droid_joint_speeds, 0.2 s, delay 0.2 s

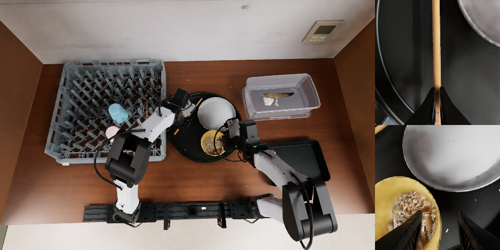R joints 10 82 31 -6 -14 -2, 303 -153 52, 48 33 -81, 34 -92 -18, 45. L joints -26 117 81 -40 4 7, 381 39 44, 18 -18 -97, -59 -81 4, 7. Camera 34 29 919, 36 -1 -93, -3 -100 0

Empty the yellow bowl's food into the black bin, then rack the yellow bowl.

[0.01, -0.01, 0.01, -0.01, -0.02, -0.03, 0.51, 0.30, -0.49, 0.04, -0.46, -0.10, -0.69, 1.00]
